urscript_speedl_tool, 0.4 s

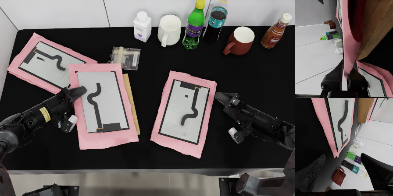R 252 781 305, -61 47 63, -50 -85 15, 100. L -221 721 323, 65 39 66, -40 91 -14, 5. Camera 857, -1 92 39, 100 1 0

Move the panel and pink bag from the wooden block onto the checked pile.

speedl(in_tool([0.000, 0.000, 0.000, 0.00, 0.00, 0.00]), a=5) # right
rq_move(1) # right
speedl(in_tool([-0.005, -0.028, -0.010, 0.00, 0.00, 0.01]), a=5) # left
rq_move(255) # left
